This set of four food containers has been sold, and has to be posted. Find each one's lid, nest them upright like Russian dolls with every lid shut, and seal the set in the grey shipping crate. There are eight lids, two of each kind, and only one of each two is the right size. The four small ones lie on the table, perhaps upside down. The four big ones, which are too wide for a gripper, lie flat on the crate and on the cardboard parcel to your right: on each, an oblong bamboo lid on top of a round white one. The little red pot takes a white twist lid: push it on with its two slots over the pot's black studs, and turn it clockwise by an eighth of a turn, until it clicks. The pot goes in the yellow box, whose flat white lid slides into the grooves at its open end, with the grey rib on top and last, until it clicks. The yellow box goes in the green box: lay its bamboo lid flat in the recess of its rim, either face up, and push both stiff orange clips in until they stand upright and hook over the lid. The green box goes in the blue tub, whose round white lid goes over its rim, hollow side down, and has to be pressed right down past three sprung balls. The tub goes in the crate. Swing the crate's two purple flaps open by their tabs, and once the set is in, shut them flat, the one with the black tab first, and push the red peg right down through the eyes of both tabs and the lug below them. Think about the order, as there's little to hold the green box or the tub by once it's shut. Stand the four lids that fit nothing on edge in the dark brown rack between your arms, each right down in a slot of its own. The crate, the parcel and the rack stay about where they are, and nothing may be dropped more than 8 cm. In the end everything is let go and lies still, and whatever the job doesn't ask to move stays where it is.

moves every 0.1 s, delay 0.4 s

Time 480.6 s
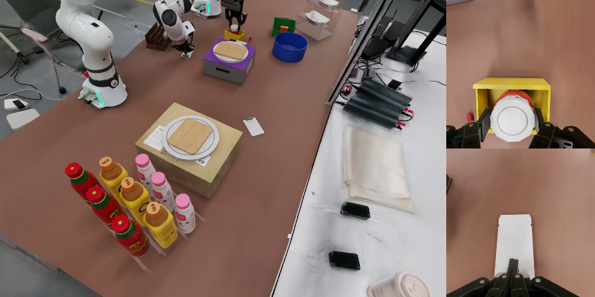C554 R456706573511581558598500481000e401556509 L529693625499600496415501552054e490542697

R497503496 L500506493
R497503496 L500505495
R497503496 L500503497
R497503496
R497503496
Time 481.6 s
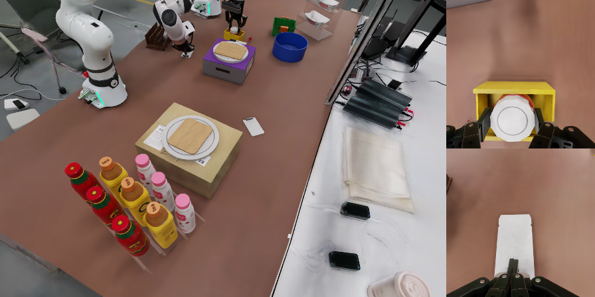C554 R456706573511581558598500481000e401556509 L529695622496600495415500552054e495543694

R497503496 L500498501
R497503496 L500498501
R497503496 L500498501
R497503496499500501540 L500505501
R497503496499500501540 L500512501
R497491493499500501540 L499518502
R498475493499500500540 L498523503
R499461494500500500531 L498524503
R497452495501501500518 L498522502500499503490
R497448497503501500506 L499519502500499503490
R496453499504501499500 L500514501500499503490
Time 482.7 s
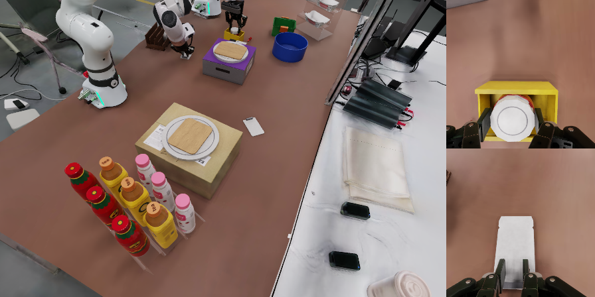C554 R456708571510582556598500481032e401556509 L530696622499600495415502553054e496543694

R495458499504501500500 L501510501
R496463499 L501507501
R497466499 L502506501
R499467500 L502506501
R499467499 L502506501
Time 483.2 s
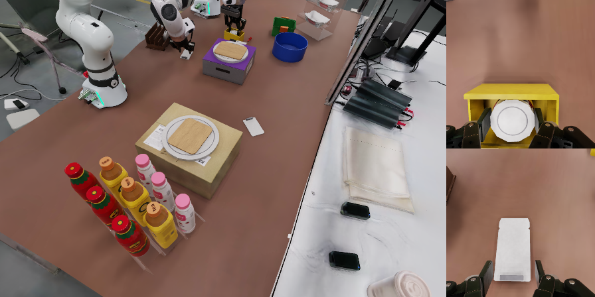C554 R456701569510583555598500482056e398552504 L529701622498600495415501553054e501544691

R500467499 L501506500
R500467499 L501505500
R500468499 L500504499
R500471500 L500502499
R501474500
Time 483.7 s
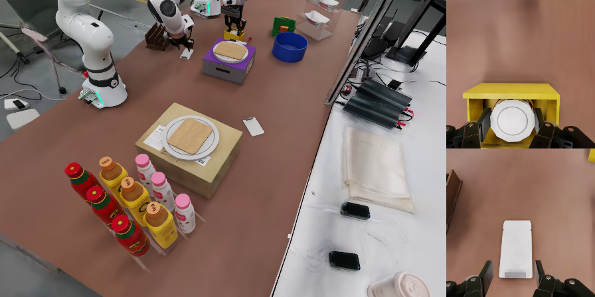C554 R455697568509583555598501482056e394550500 L529702623498600495414501552054e502545690

R501476501 L499502500500500500514
R501478501 L499502500500500500511
R502478501 L499502500500500500511
R502478501 L499501500500499500507
R501481502
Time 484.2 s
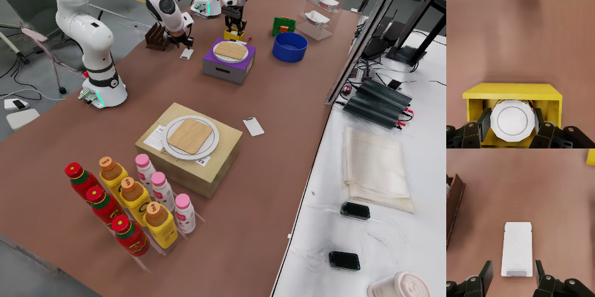C554 R455694567509583555598501482056e393549498 L529702623497600495414500552054e503545690

R501486502 L500498500
R500493502 L501497500
L501497500
R500503501 L501497501
R501505501 L500497501
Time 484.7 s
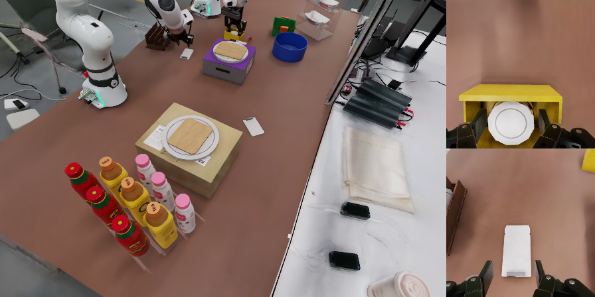C554 R455689567510582557598501481056e390547495 L529704622496600495414500552065e505545689

R501505501 L500497501
R502504501 L500497501
R502504501 L500497501
R502504501 L500497501
R502504501 L500497501
R502503502 L500498502
R503502502 L499498502
R503500503 L499499502
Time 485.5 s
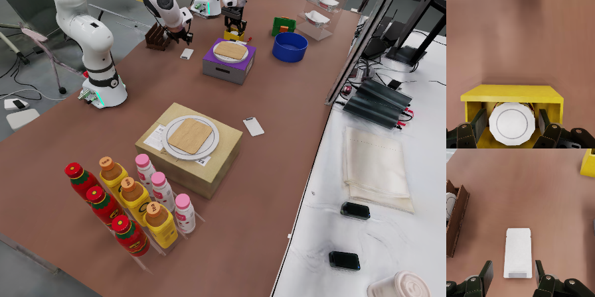C554 R455688567510581557598501481056e389547493 L529703622497600495414500551065e504545689

R503499503 L498500503
R502499502 L498501503
L498501503
L498500502
hold
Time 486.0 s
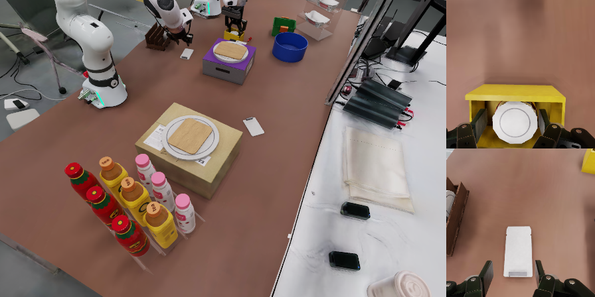C554 R455689567510582557598501481056e390547494 L530703622498600494414501551065e504545690

hold
hold
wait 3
R499511498
R498523497499501499500
R498533497499502499493
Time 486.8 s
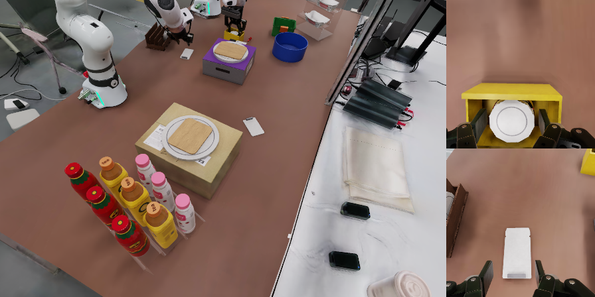C554 R455689568510582557598501481056e390547494 L529703623498600495414501552065e503545690

R499537498499501499493
R501531500499501499494
R502526503
R503519506
R503515507
R503511507
R502510507502499498500
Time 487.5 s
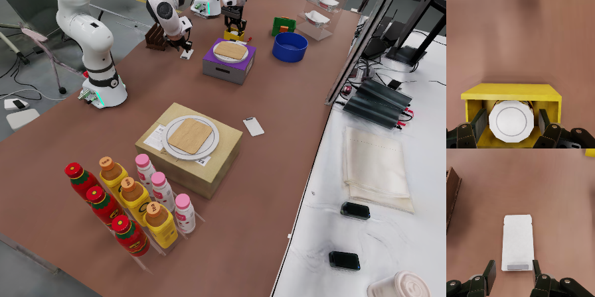C554 R454699565511583555598501479050e395550500 L529703623498600495414500552065e503545690

R502509507503499498500
R502506507503499499500
R502506507
R503506506
R503505505
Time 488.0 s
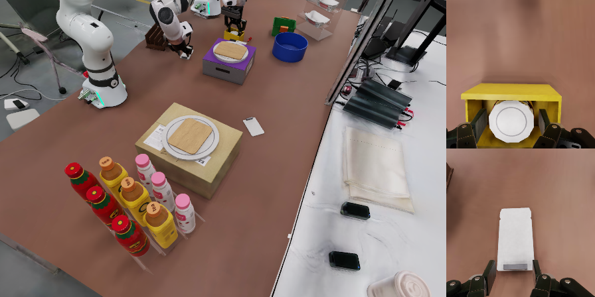C554 R454705566512583554598500478050e399553505 L529703623497600495414500551065e503545690

R503503504
R503501504502500498500
R503499504502500498500
R503498503502500498500
R503498503502500498500
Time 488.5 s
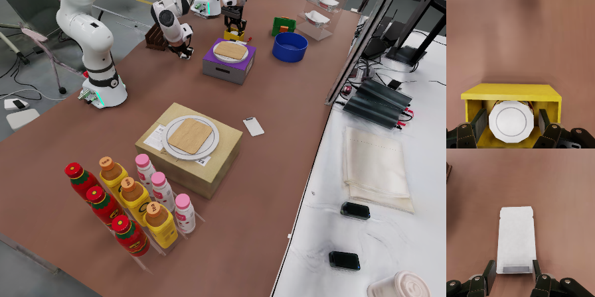C554 R454708567511583554598501479050e401555507 L529703623497600495414500551065e503545690

R502499502
R501499502
hold
R498500501
R498500501
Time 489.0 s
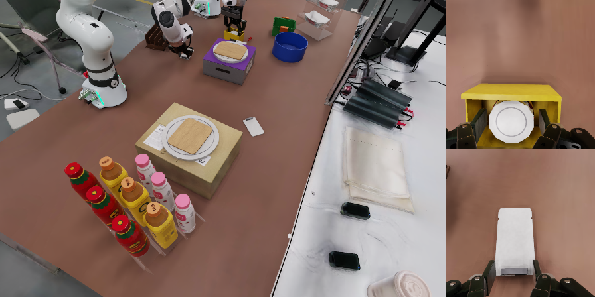C554 R455708567512583555598500478050e401555508 L529703623497600495414500551065e503545690

hold
hold
hold
hold
hold
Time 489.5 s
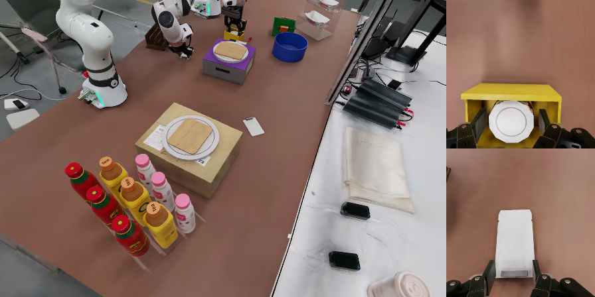C554 R454708568512582556598500479050e401555508 L529703623497600495414500551065e503545690

hold
R500500499500500500460
R500500499500500500460
R500500499500500500460
R500500500500500500466
R500500499500500500467
R500500499500500500467
hold
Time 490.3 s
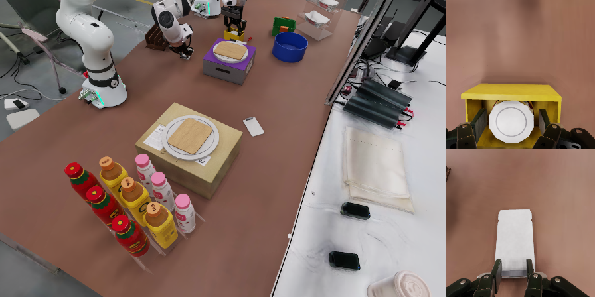C554 R455708568513582556598500479034e401555508 L529703623497600495414500551065e503545690

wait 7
R499484500
R499467500
R497449503499502503490
R492434506497504505490
R486434510496507508490
R482443510496508507490
R480452510495509508490
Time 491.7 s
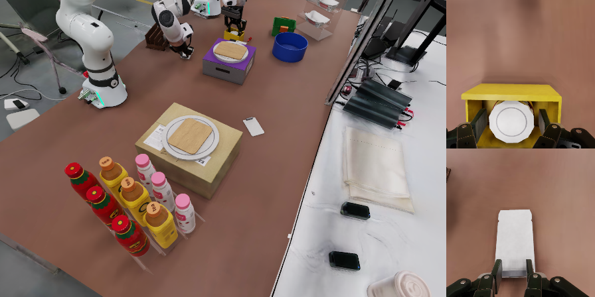C554 R455706568512582555598500479034e399554507 L529703622497600495414500551065e503545690

R481463507494509508490
R482467510493510509490
R483472509494509508490
R481468514493510511490
R484473510495508509490
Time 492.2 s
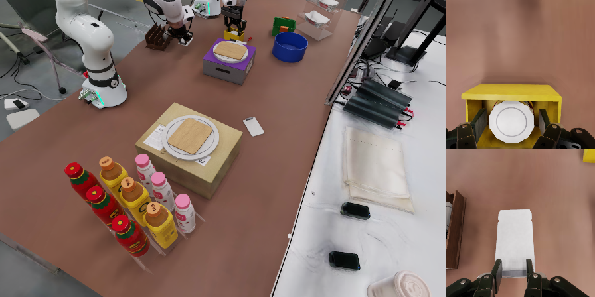C554 R453688573507586550595509471034e390547496 L529703622497600495414500551065e503545690

R485471511493511511490
R487470513491513513490
R489471515489516516490
R491472517488517517490
R493476517488517517490
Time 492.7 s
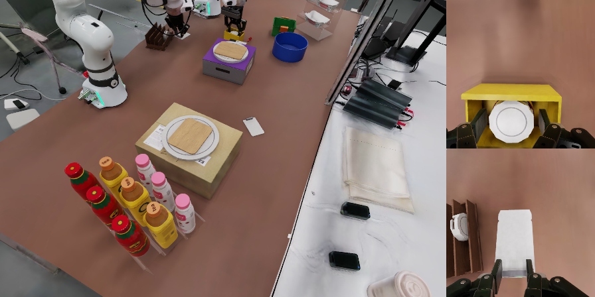C554 R448680577501591541590518460034e385545490 L529703622497600495414500551065e503545690

R495480516487517517490
R496486516486517517490
R498491516485517517490
R500494516484517517490
R501496515483517517490
